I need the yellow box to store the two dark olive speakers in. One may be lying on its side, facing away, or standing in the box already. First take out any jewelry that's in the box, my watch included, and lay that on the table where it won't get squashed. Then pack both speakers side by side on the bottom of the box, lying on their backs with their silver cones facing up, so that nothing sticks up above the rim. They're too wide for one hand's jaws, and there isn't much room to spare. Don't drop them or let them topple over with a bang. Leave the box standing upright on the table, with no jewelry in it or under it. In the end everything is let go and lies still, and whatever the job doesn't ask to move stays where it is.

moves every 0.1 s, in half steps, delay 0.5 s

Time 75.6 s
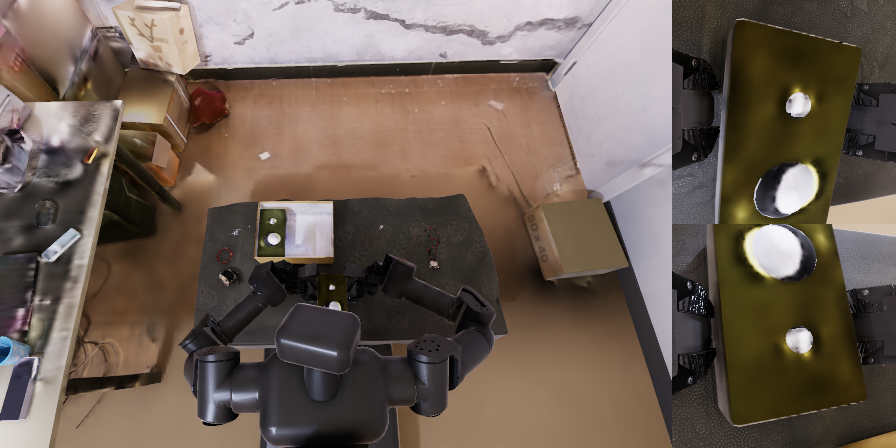C570 R518850304454587480505524597000e602755268 L484850305548585481504475403000e409772252

hold
hold
hold
hold
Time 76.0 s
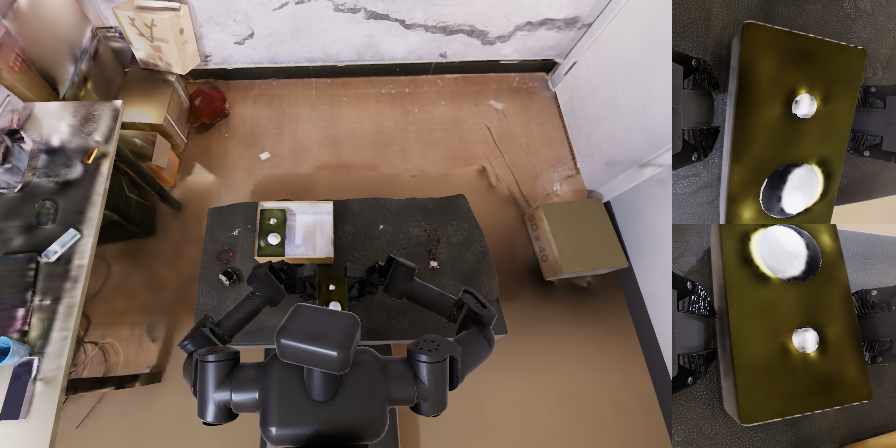C570 R519850304454587481505524597000e603755266 L483850304549585480504475403000e408772250

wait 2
R500498502514500499500 L500498500508500499500
R498496504530500500500 L500498502518500499500
R495492492532500504500 L498498500520500498500
R493492488532498504500 L498498498520498496500
R495492492532498504500 L498498500520498496500
R491492489532498504500 L498500496518500499500
R495496486532498502500 L498498498520500498500
R493496485532498504500 L498498498520500496500
R495496484532498504500 L496498496518500497500
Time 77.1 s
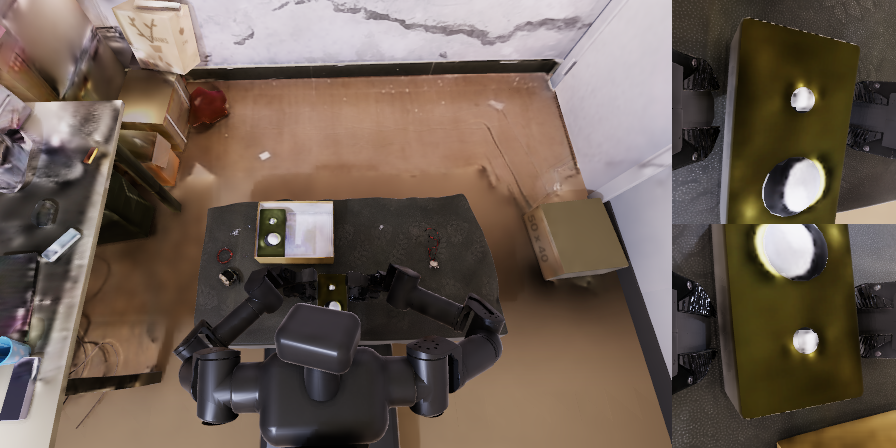C570 R520850306454589502506501600000e607753261 L483849305550586492505488401000e405772245

R497496484530498502500 L496498498520500498500
R495496484530498502500 L498498500520500498500
R495496486530498504500e503506464 L500500496518500497500
R493500485526498502500e499508466 L500500498516500499500
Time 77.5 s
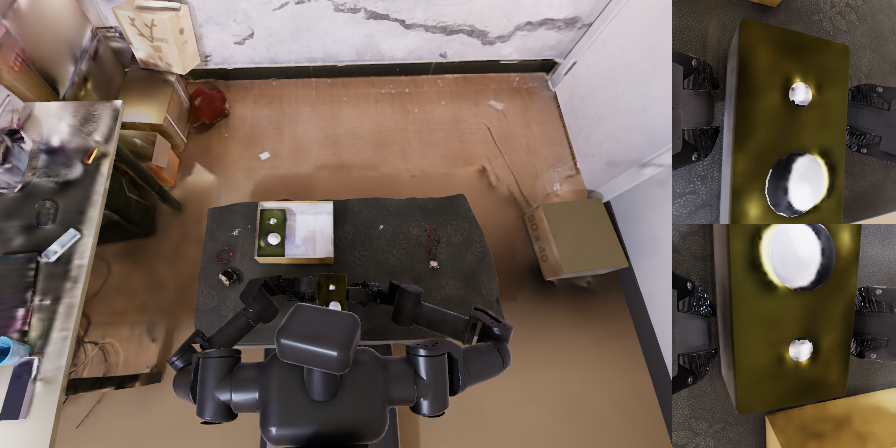C570 R519848307453585522506478597000e611751255 L483848305552586503505501400000e402771239

R495504486522500502500 L502500498514500499500
R489500491514500503500 L508498499510500499500
R487504489506498502500 L510500495
R485500493 L512498497502500498500
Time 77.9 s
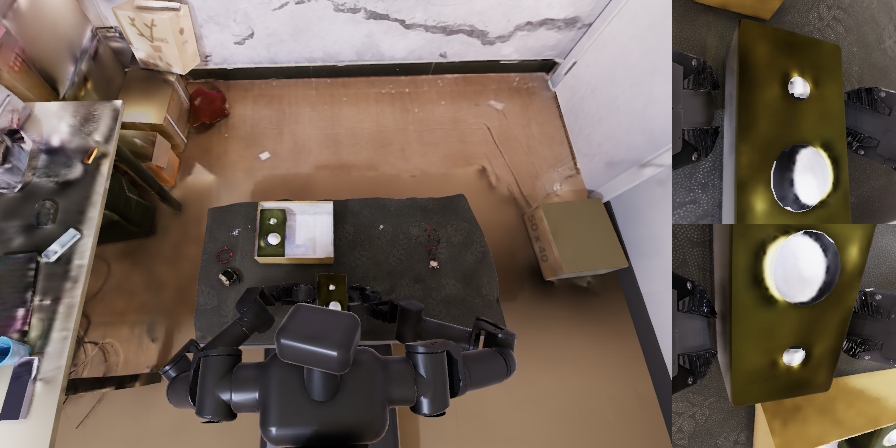C570 R518846307451575544505451587000e613751248 L483847306554583516505516401000e399769232

R487498493 L514498497
R488496495 L512498497
R486496495498500502500 L512498497
R485496493498498504500 L512498497500502498500
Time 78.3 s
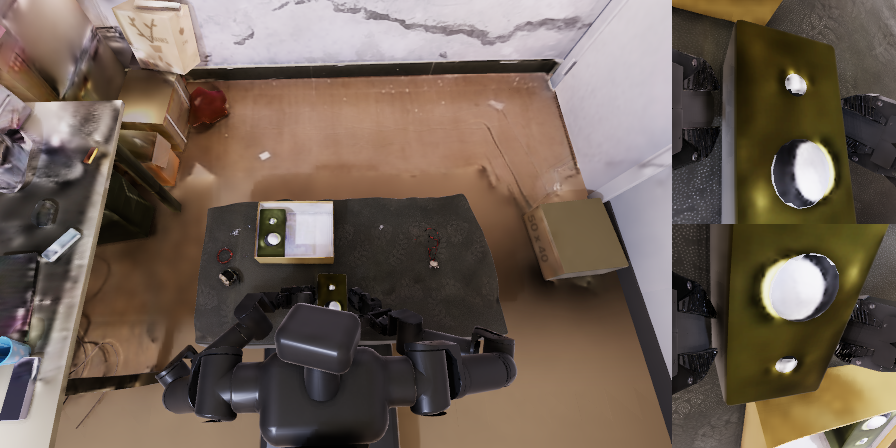C570 R518846306450569552505442581000e613752244 L484847306554581522505523403000e398768229

R483494493 L514496495
R481492491 L515494493
R477490492498498506500 L519492492500502496500
R475488492500498506500 L521492492500504494500
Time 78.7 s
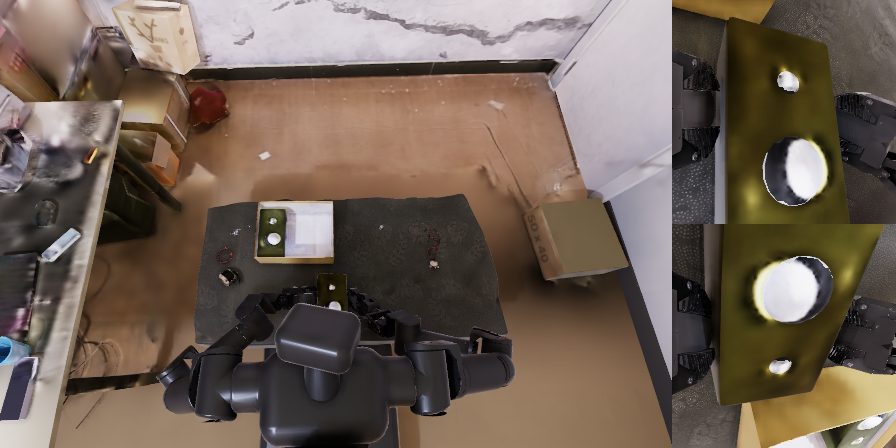C570 R517846306450569553505441581000e612753244 L485847305554581522505523403000e398768229

R473488490501498508500 L523490490500504494500
R469486490499496508500 L527490490500504494500
R467486489499496508500 L529488488499504492500
R465484489499496508500 L531488488499504492500
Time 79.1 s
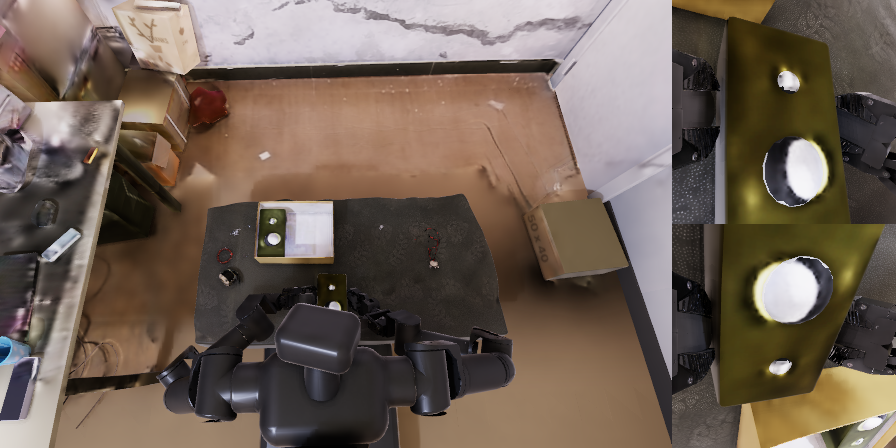C570 R517846306450569553505441581000e612753244 L485847305554581522505523403000e398768229

R461482487499496510500 L533486485499504492500
R461482487499496510500 L533486487499504492500
R463482487499496510500 L533486487499504492500
R463482487499496510500 L533486487499504492500
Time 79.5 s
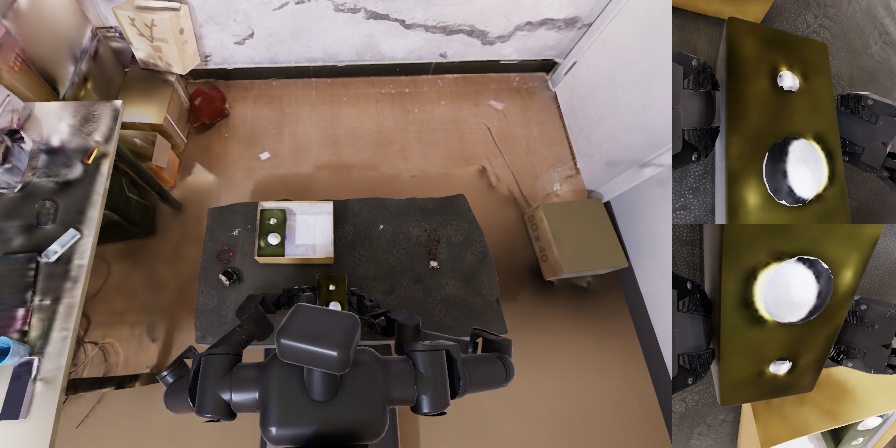C570 R517846306450569553505441581000e612753244 L485847305555581522505523403000e398768229

R463482487499496510500 L533486487499504492500
R463482487499496510500 L533486487499504492500
R463482487499496510500 L533486487499504492500
R463482487499496510500 L533486487499504492500
R463482487499496510500 L533486487499504492500
R461480487499496510500 L533484487499504492500
R461478487499496510500 L535482485499504492500
R459470487501496510500 L535476485499504492500
R457462487501496510500 L535468487499504492500
R455450487501496510500 L533456489501504492500
R451440488501496512500 L531446492501506492500
R449428488501496512500 L527434492501506492500
R447418488501494512500 L528426494503504492500
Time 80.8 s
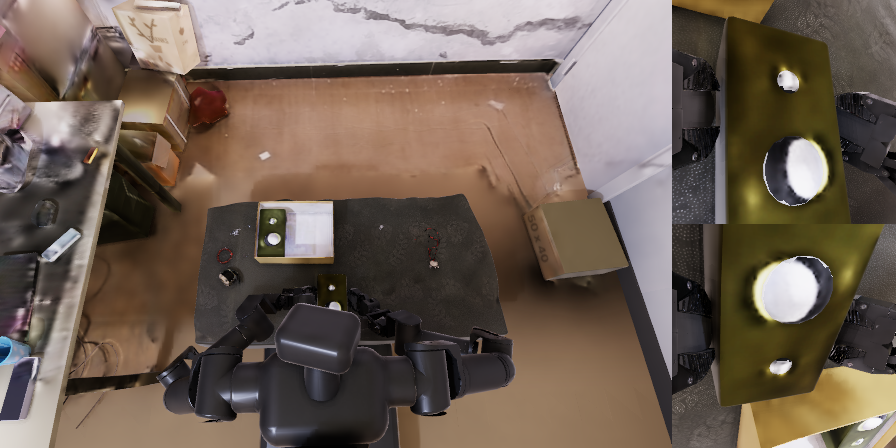C570 R517846305450569553505442581000e613753244 L485847304555581522505523403000e398768229

R445408488501494512500 L526416494503504492500
R443402488501494512500 L521410492501504492500
R443396490501496512500 L518406497503506492500
R443396492501496512500 L518406499503506492500
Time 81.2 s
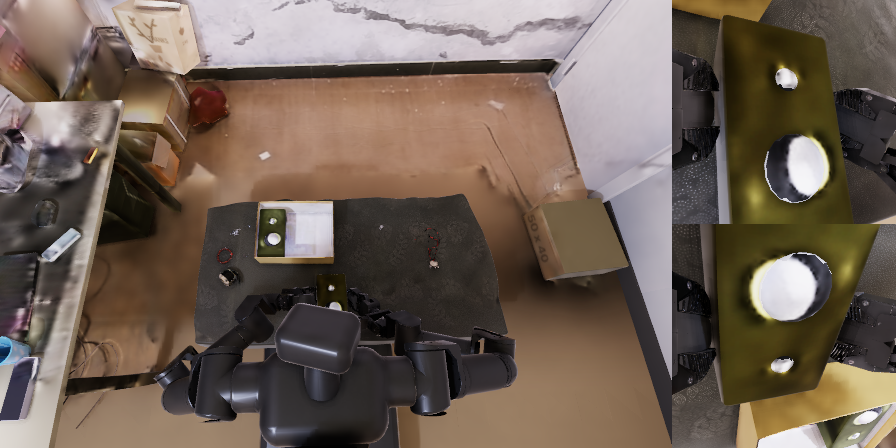C570 R516840305451569553505441581000e614751244 L485841303554581521504522402000e396767228

R442404500501494512500 L514416505502504494500
R443410510501494512500e488516507 L513422515502504494500
R441422521503494512500e479526512 L512434527504504496500
R440432527503496510500 L511442535504504498500
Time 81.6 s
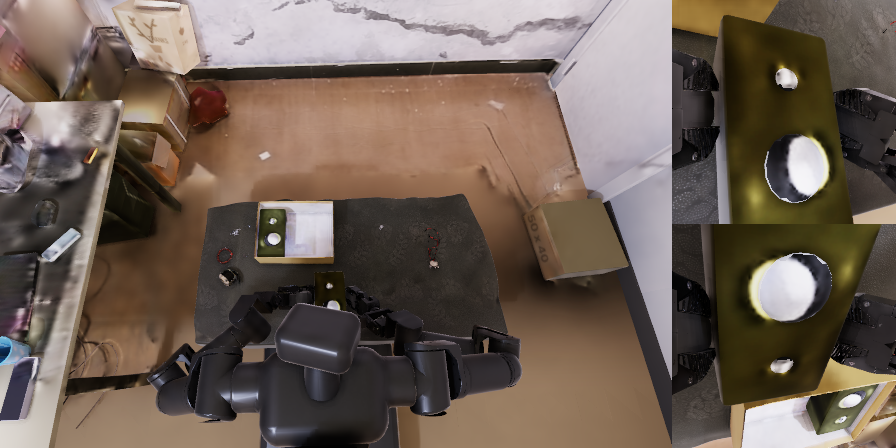C570 R514827305452570553504441581000e615749245 L483828303554581521504522403000e393765229

R439444539501496508500 L510456547502504498500
R440452549503496508500 L508464558504504500500
R438464555503494508500 L509476564502504500500
R440472557502494506500 L509482565502504500500
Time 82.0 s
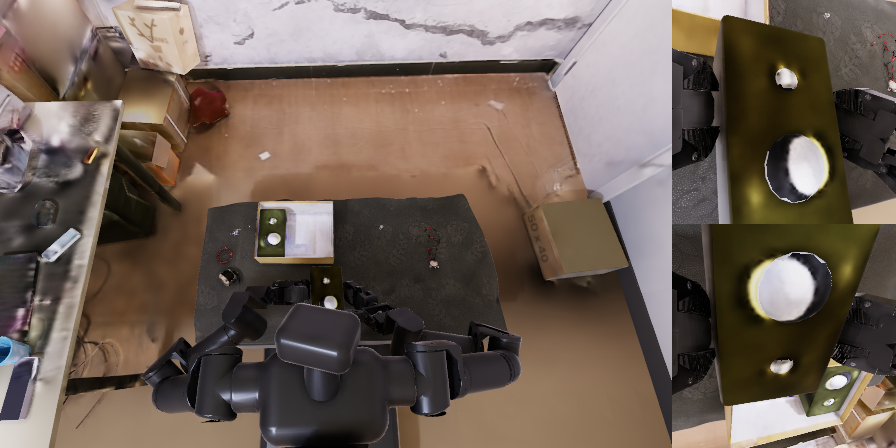C570 R512816308452570553504442581000e614749247 L480817306553582521505522403000e391763232

R448476534501494508500 L519484543502506498500
R448480534500494506500 L519486543502506498500
R443486543500494504500 L518490551500506500500
R447480536502494506500 L519486545502506500500
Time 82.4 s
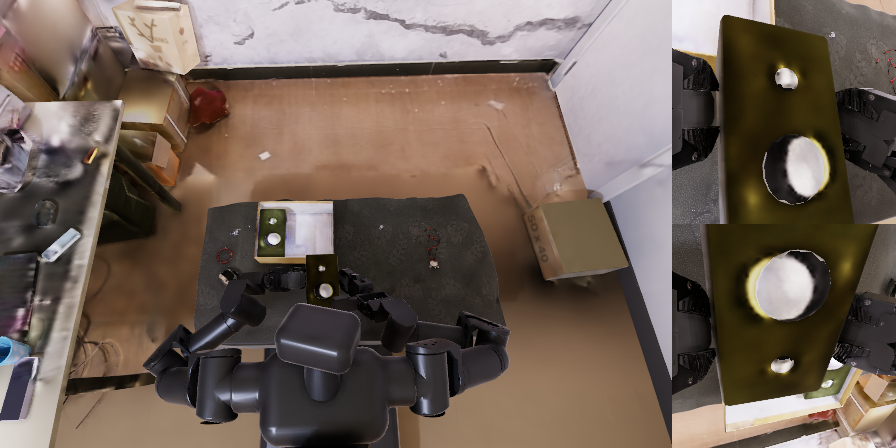C570 R507810320455571554505441581000e608755254 L475812318549584522505522403000e392763242

R447482536500494506500 L521486544504506500500
R443486543500494504500e455518536 L518490553502506500500e527504542
R445480536502494506500e462516527 L520488547502506498500
R445482536502494506500 L522486546502506498500
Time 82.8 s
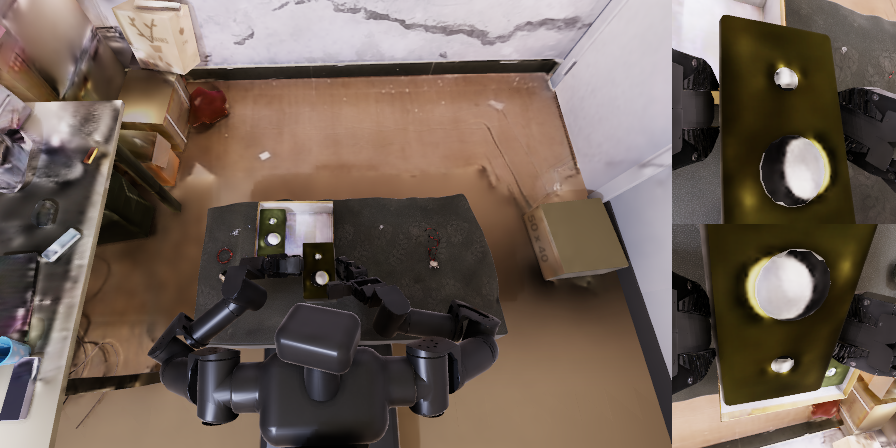C570 R504810331457572555505441581000e603758262 L472812330546586522505522402000e394763250

R441484545500492504500 L518488555502506500500
R444480534500492504500 L522486546
R442482535500492504500 L522488546502506500500
R439488543500492504500 L518492555500506502500
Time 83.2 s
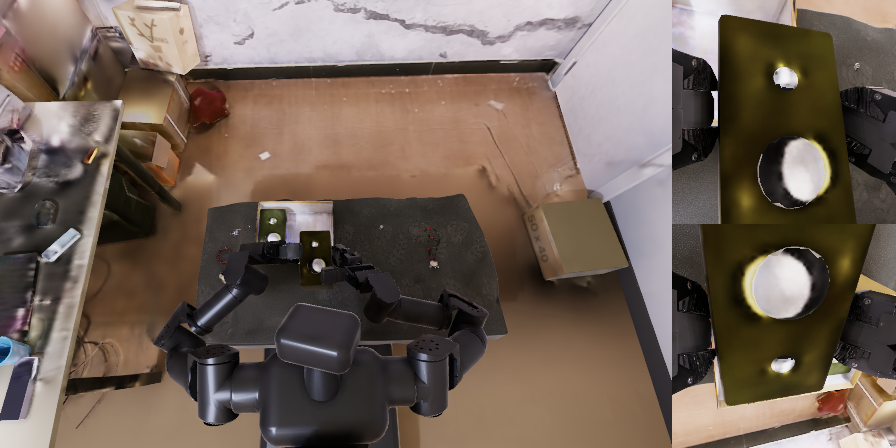C570 R502810341459572556506441581000e596759269 L470812340542588522505522403000e397762258

R442484533502492506500 L524488546
R442482535502494504500 L526486546502506498500
R441486537500492504500 L524490548502506500500
R442482527500492506500 L525486540502506498500
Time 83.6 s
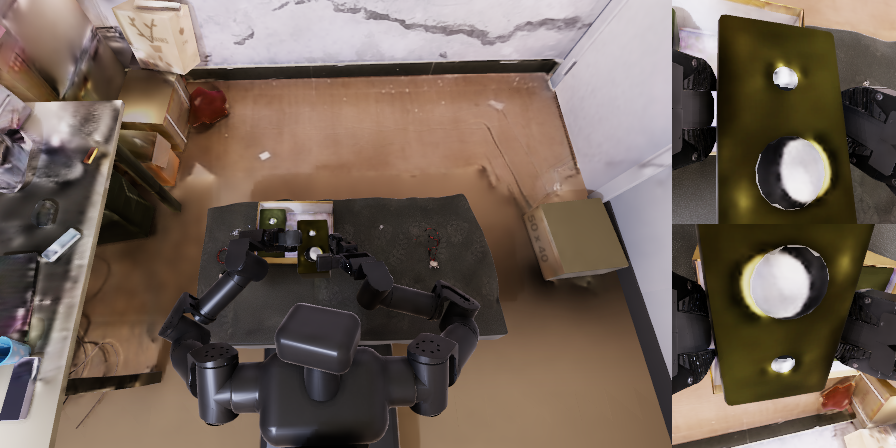C570 R499810351462574556505442581000e590760275 L467812350539589522505522403000e400761265

R445484518500492506500 L531486532502506498500
R443488514500492504500 L530488530502506498500
R445484516500490504500 L530486530502506498500
R446484502500490506500 L533486517502508496500
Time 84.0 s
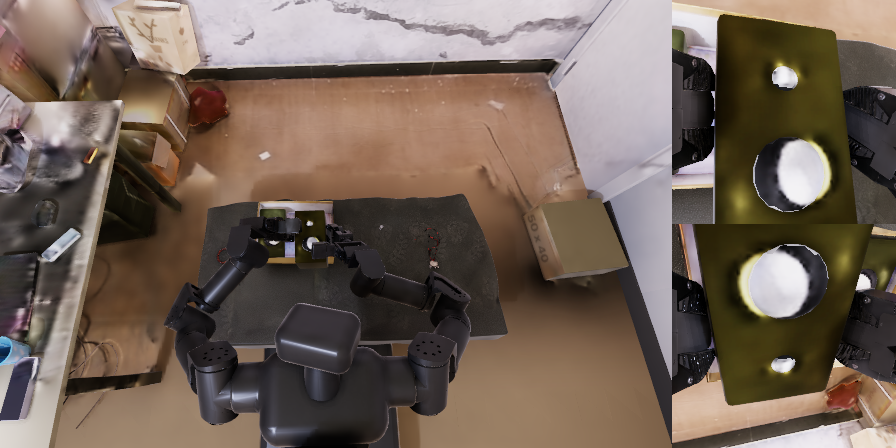C570 R496811361464574557506441581000e585759280 L464813360536591522505522403000e403759271

R448484498500490506500 L535486515502508496500
R448486498500490506500 L535488513502506496500
R448484498500490506500 L535486513502506496500
R447486494500490506500 L535486511502508496500
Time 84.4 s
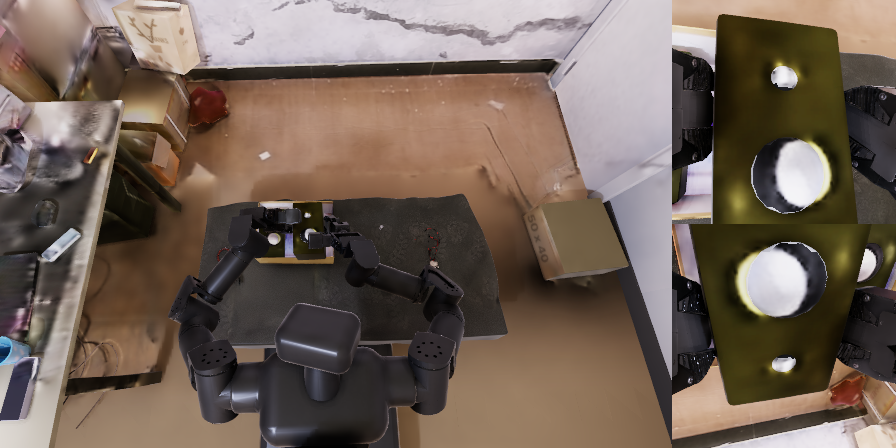C570 R494811369466575557506441580000e580758284 L462812368533591523505522403000e406757277

R447484492500490506500 L537486509502508496500
R447486492500490506500 L537486507502508496500
R447486492498490506500 L537488507502506496500
R447486492498490506500 L537488509502506496500
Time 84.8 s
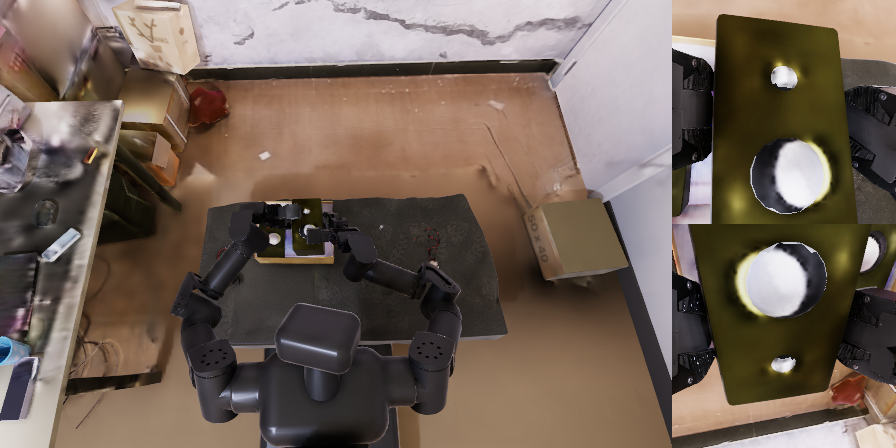C570 R494811372466575557506441580000e578758286 L462812370533592523505522403000e407756279

R449484488500490506500e482506501 L539486505502508494500
R449482484501490508500e486508497 L538486503504508494500
R448484482501490508500 L538486499502508494500
R448484482501488508500 L538486497502506494500
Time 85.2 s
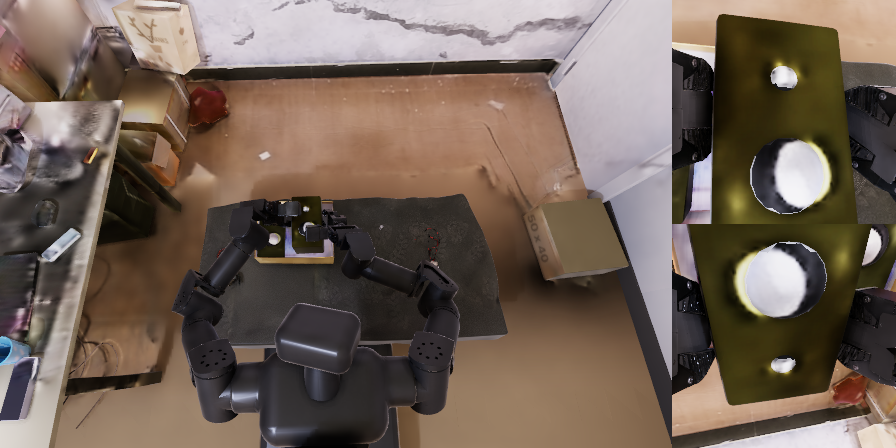C570 R493811374467575557506441580000e577757287 L461812373532592523505522403000e408755281

R448486482501488508500 L538488497502506494500
R450486482500490506500 L540486497502508494500
R450486480500490506500 L540486497502508494500
R450486480500490506500 L540486497502508494500
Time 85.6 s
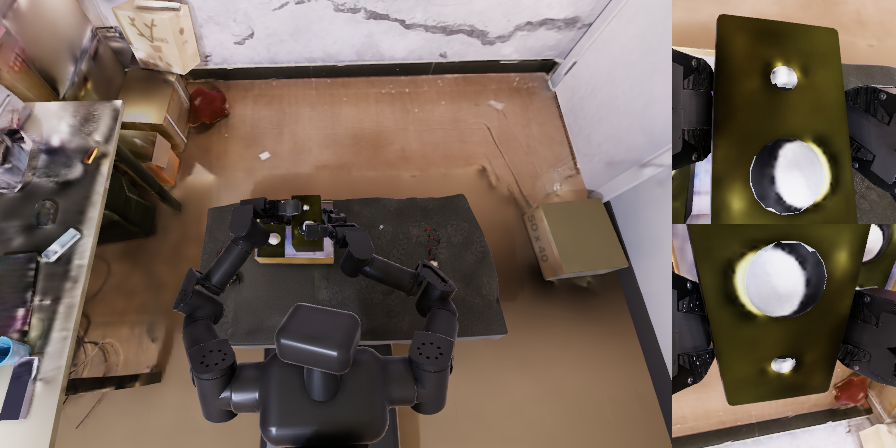C570 R493811375467575557506441581000e575758287 L461812374531592523505523403000e409755281

R450484480500490506500 L540486497502508494500
R450484480500490506500 L540486497502508494500
R450484480501488508500 L540486497502508494500
R450484482501488508500 L540486497502506494500
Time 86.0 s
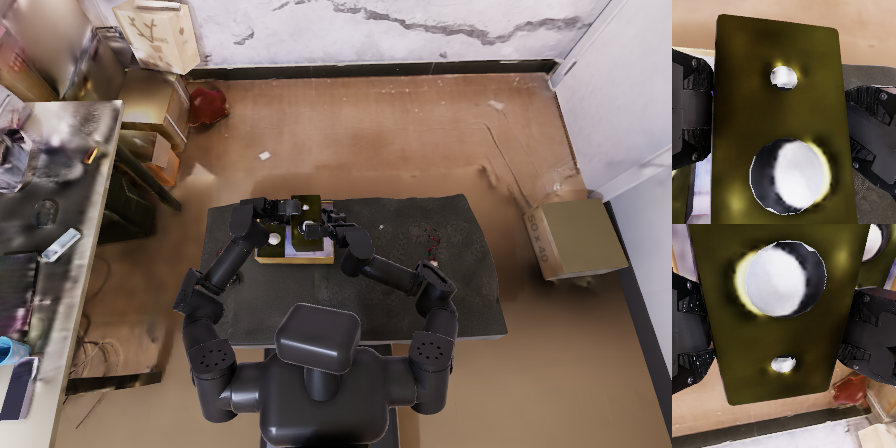C570 R493811375467575557506441581000e575758287 L461812374531592523505522403000e409755282

R450484482501488508500 L540486497502506494500
R450484480500490506500 L540486497502508494500
R450484480500490506500 L542486497502508494500
R450484482500490506500 L540486497502508494500
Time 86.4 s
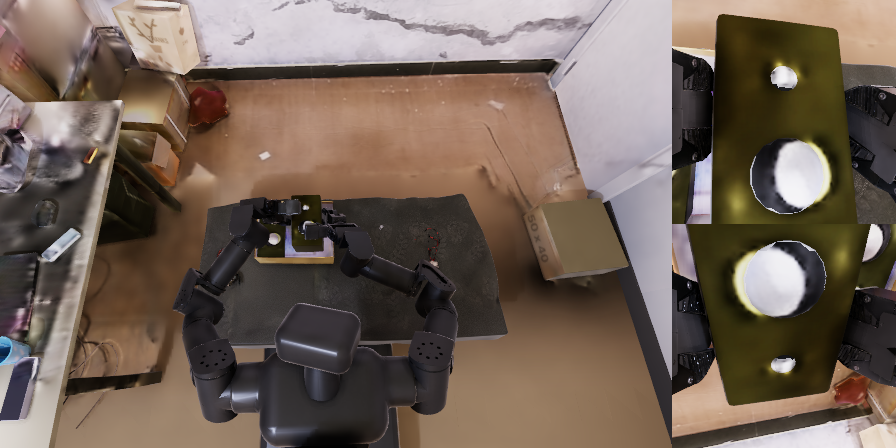C570 R493811375467575557506441581000e575758287 L461812374531592523505522403000e409755282

R450484482501490508500 L540486499502508494500
R450484482501490508500 L540486499502508494500
R450486482500490506500 L540488499502508494500
R450490480500492504500 L540492497502508494500
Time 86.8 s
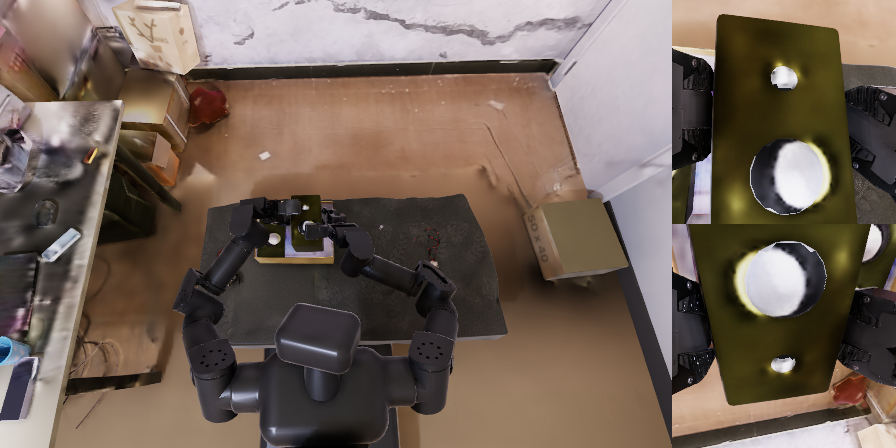C570 R493811375467575557506441581000e575758287 L461812374531592523505522403000e409755282

R450494480500494502500 L542498499502508494500
R450500482500494502500 L544502499502508494500
R450508482500496500500 L546510498502508496500
R450514482500498500500 L548514498502510496500
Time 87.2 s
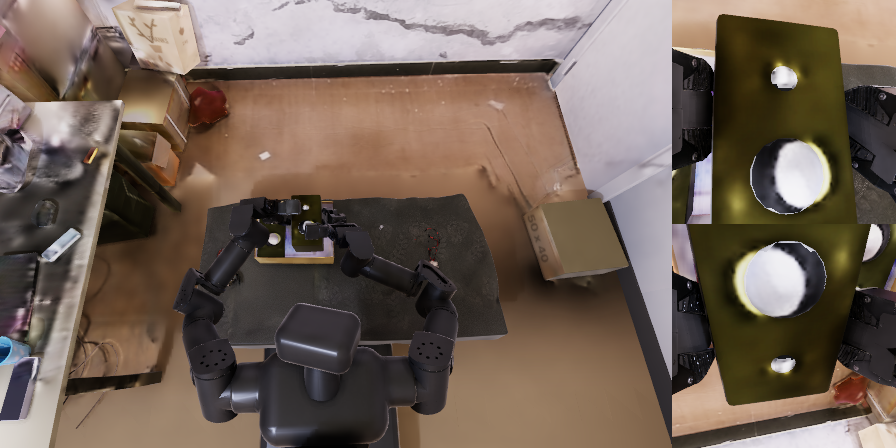C570 R493811375467575557506441580000e575758287 L461812374531592523504522403000e409755282

R446522482498498498500 L548524496502510496500
R446526482498498498500 L548530496502510494500
R444534482500496498500 L550538496502510494500
R445538484500496498500 L552542496502508494500
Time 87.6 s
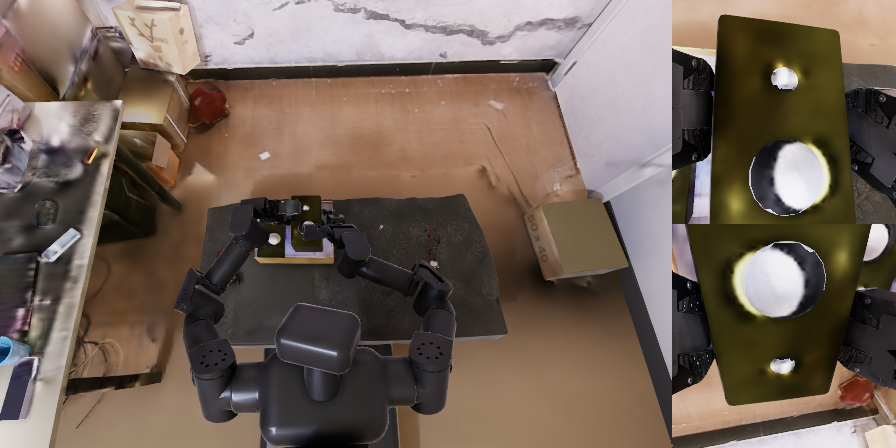C570 R493813375471576558507441580000e573758288 L460814375531592523504523403000e409755282

R444542482498496500500 L554544494500508494500
R442540482498494502500 L554542494500508494500
R440536483500492504500 L552536496502508494500
R438534483500490506500 L552534496501508492500
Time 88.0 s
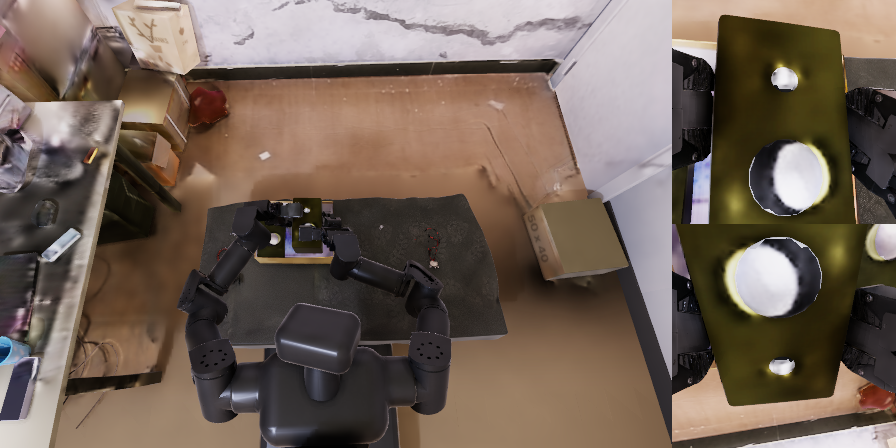C570 R493820376479578559508441580000e567760288 L461821376530593523503523403000e411756282

R440530483499490508500 L552530496501508492500
R440524483499490508500 L552524498501508492500
R443516484499490508500 L550516498501508492500
R443512486499490508500 L548510498501506492500
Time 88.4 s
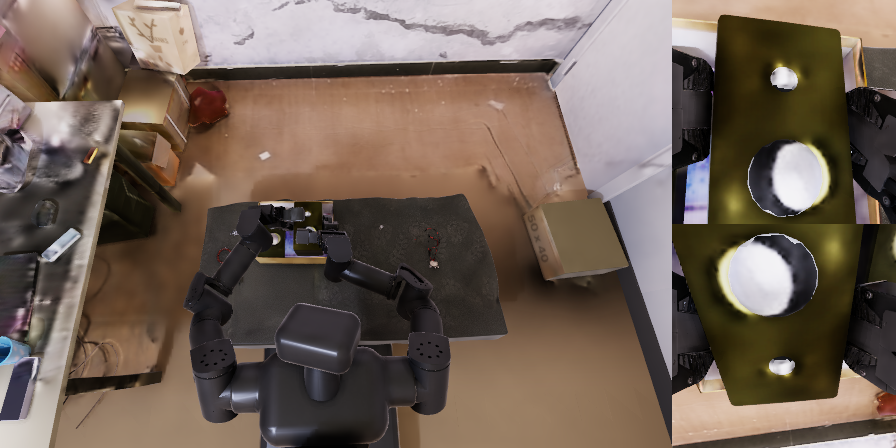C570 R493830376485579560508441580000e561762287 L461832376529593523503523403000e414758282

R447506488501492508500 L546506500501506492500
R453506488501494508500 L542504501502506494500
R457502489498494506500e493494509 L536500501502506496500
R463498493500494506500e495490512 L531496506504504496500
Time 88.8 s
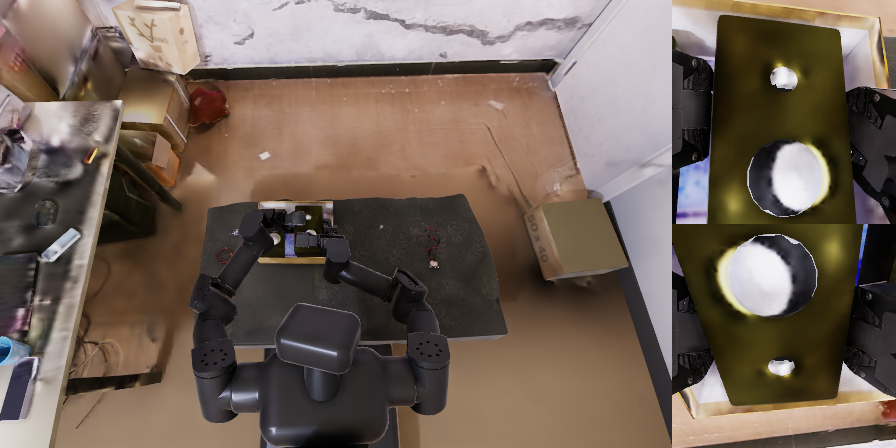C570 R493839375486579559508441580000e558764285 L461841375528593523502523403000e417759282

R474494496502494504500 L525494508504504496500
R482498495500496502500 L520494504502504498500
R479498494 L518494503
R486498495 L514496503
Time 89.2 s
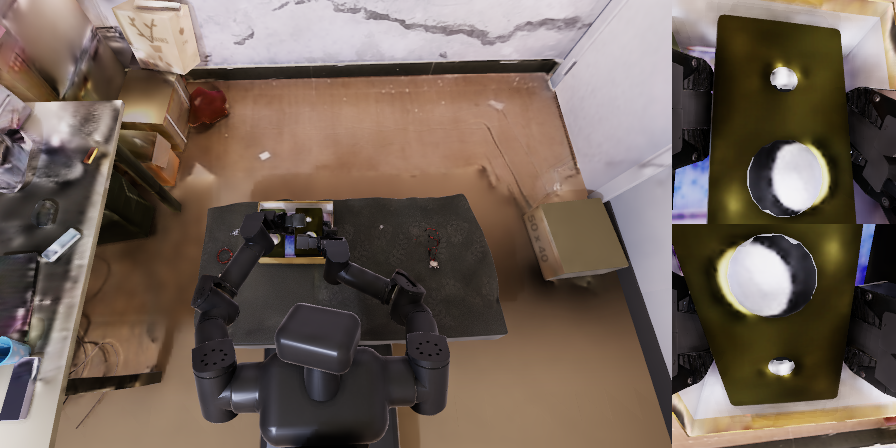C570 R493843375486579559508441581000e556765284 L461845375528593522503522403000e419759282

R490500495 L510496503502500498500
R494500494500498500500 L506498504
R494500494 L506498504
R498500494 L502498502
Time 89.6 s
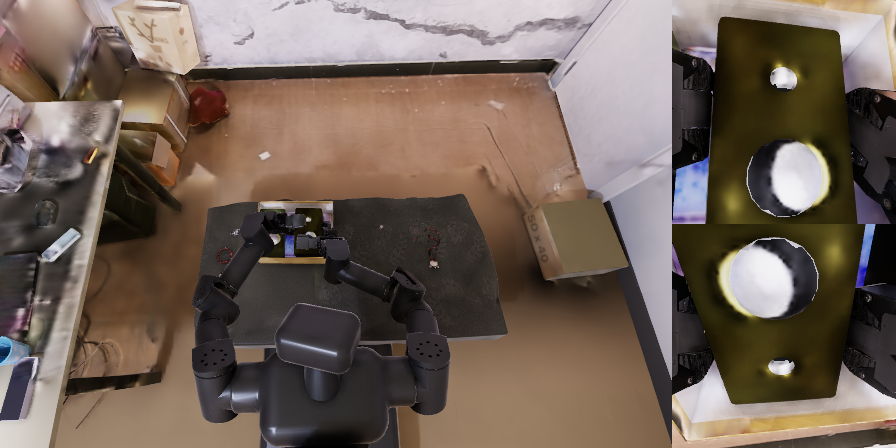C570 R493843375485579559508441580000e557764285 L460845375528593523502523403000e419759282

R502500496 L496498502
R506500498 L492498503
R506502498e511492507 L492498503
Re507492508 L494500502
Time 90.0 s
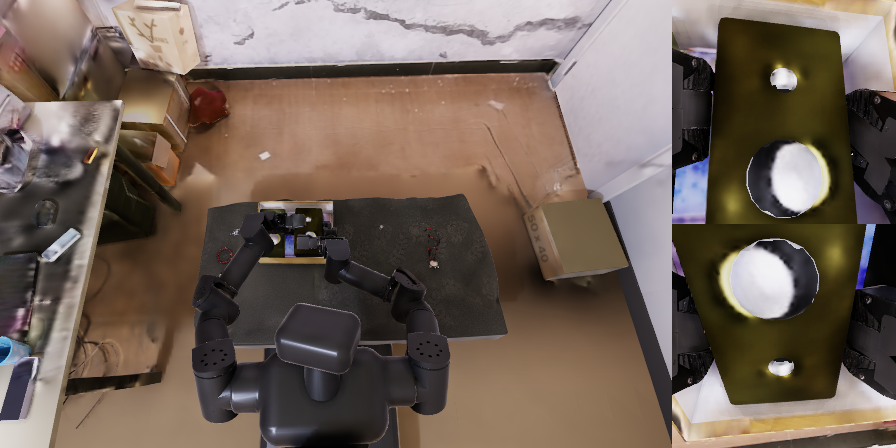C570 R493844375485579559508441581000e557764285 L460845376528593523502524403000e419759282

R498496500
R498498498
hold
hold
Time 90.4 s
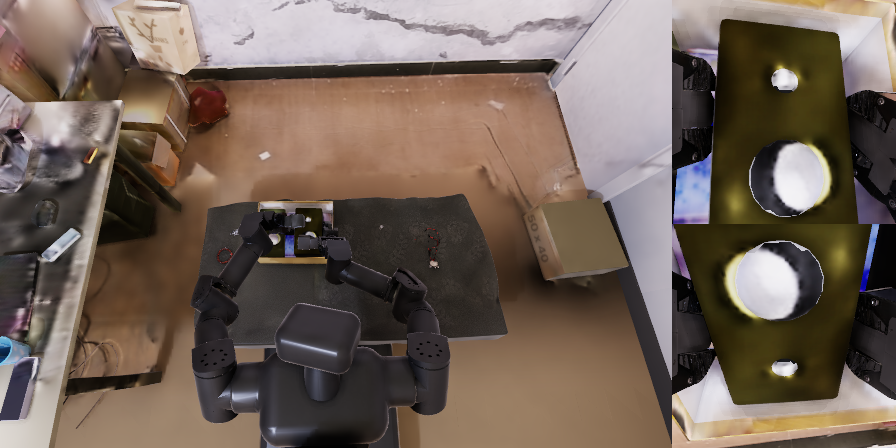C570 R494844374485579559508442581000e558764285 L460845376529593523502524403000e418759282

hold
hold
hold
hold
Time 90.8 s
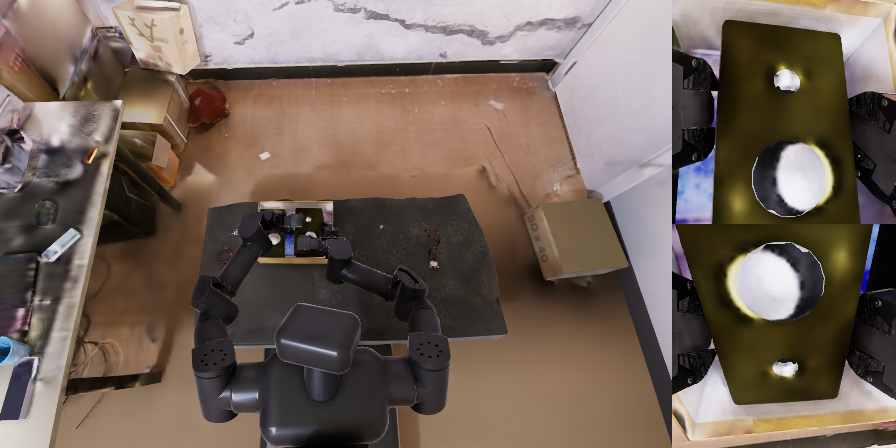C570 R494843375485579559507441580000e559763286 L460845376529593523502524403000e418759282

R502480494 L500478494
R505460488 L497460488
R501440484 L495444482
R497430482 L494440476
R498424476 L496430472
R502420474500498504500 L494428468
R511422465501496508500 L485430461500502498500
R517424461503492510500 L477434458500502494500
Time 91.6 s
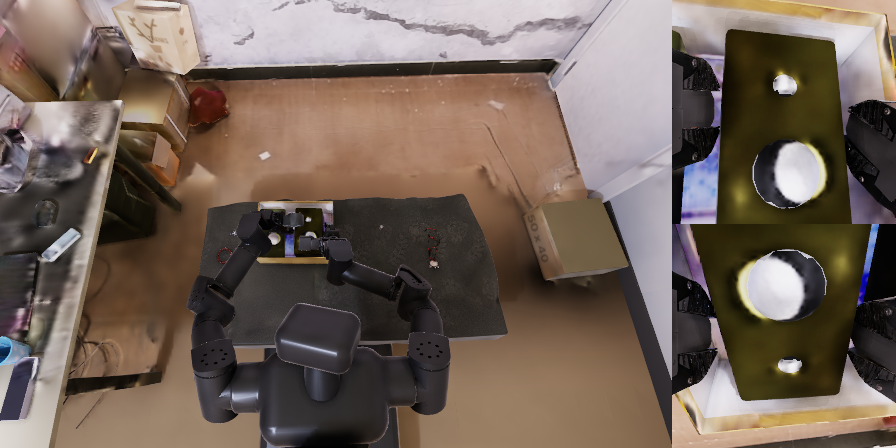C570 R495838372486580559508442581000e563762287 L459838374529593523502524403000e414759280

R529432454503490512540 L466440450499502492540
R534436449503490514540 L458444447499502492540
R542442445501490516540 L454446443499502490540
R540442441501488516540 L454448445501502490540
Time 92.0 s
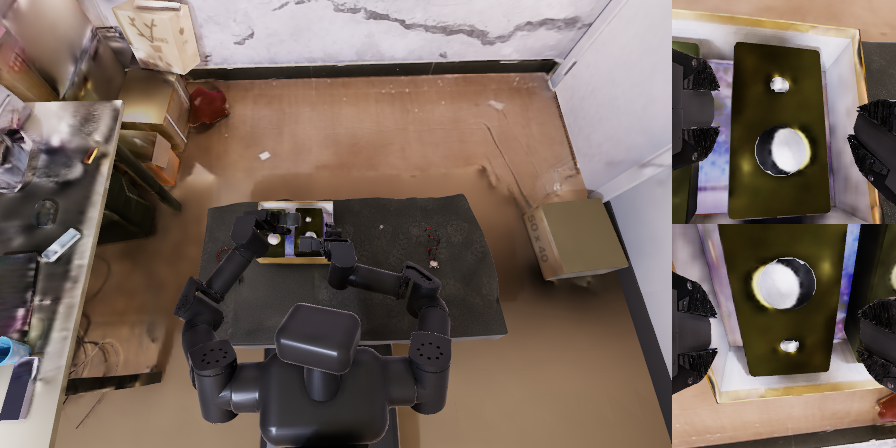C570 R497825367484580558508442581000e570759287 L458825369529593523502524403000e406758276

R521464464501492510540 L471470466500502494540
R501484488500498504536e511506483 L489492485500500500536
R494496498500500502523e495510492 L502502494500500500523
R498500500500500502511 L502504496500500500512
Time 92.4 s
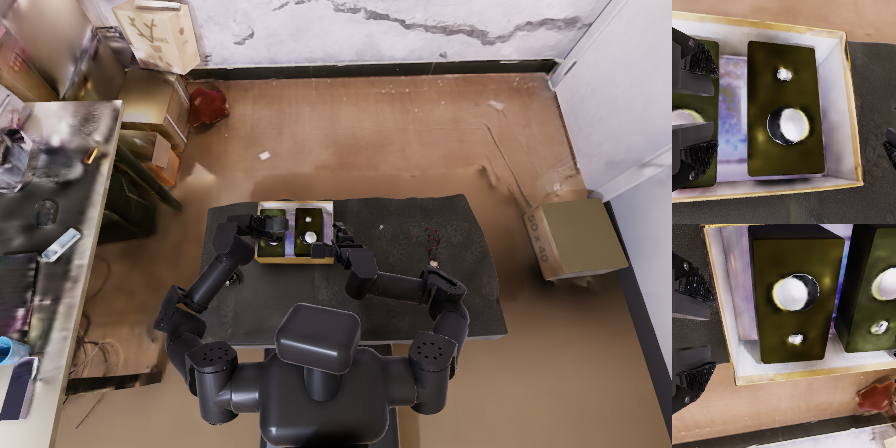C570 R505811356473577558508442581036e587756282 L450811358536591523502524403036e395755267

hold
hold
hold
hold
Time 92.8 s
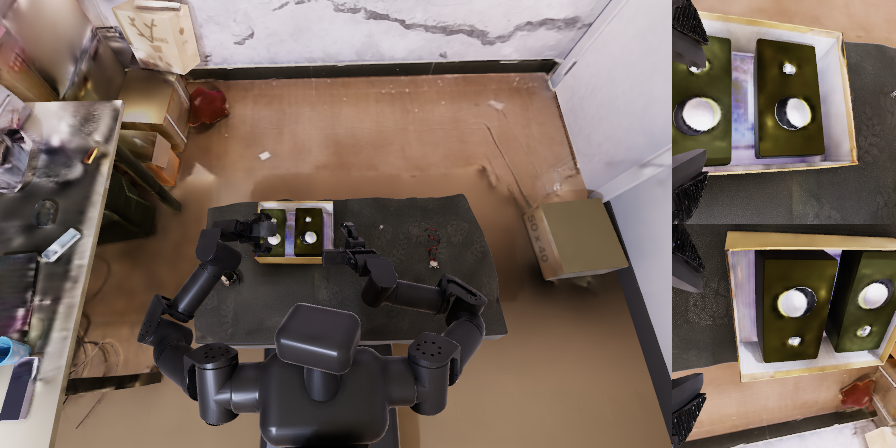C570 R508806352468575558507441581075e595755277 L446807354538590523502524403075e389753262

hold
hold
hold
hold
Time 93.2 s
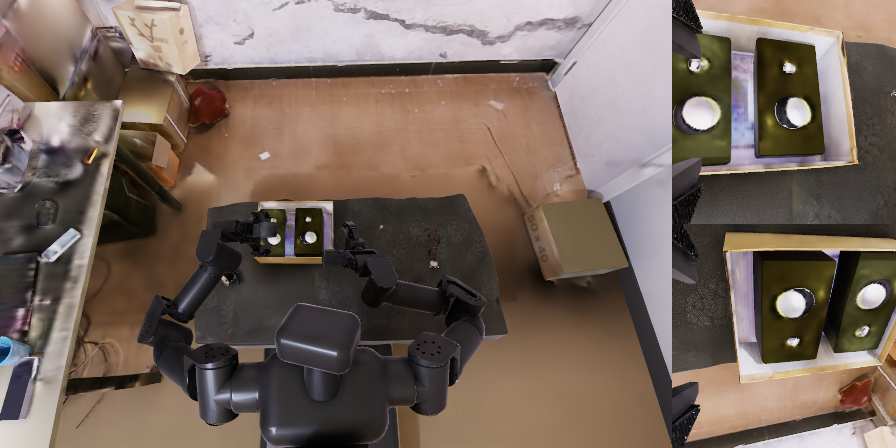C570 R508807351468575557508442581083e595755276 L447808354538590523502524403083e389754262

hold
hold
hold
hold
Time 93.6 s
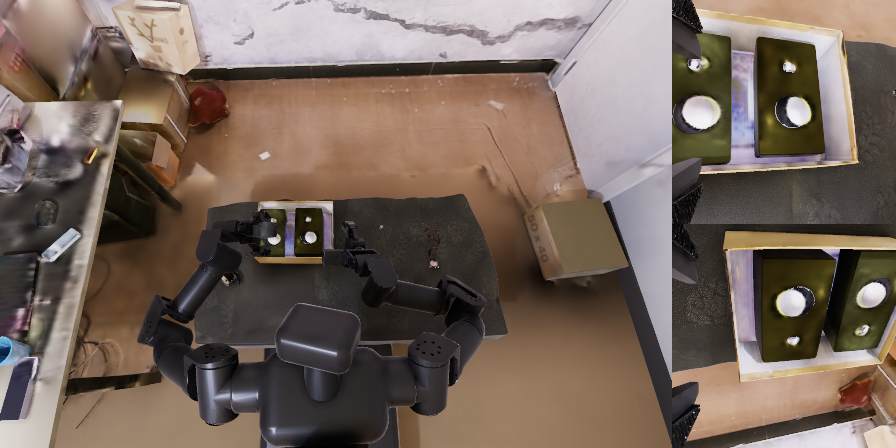C570 R508806352468575558508441581083e595755276 L447808354538590523502524403083e389754262

hold
hold
hold
hold
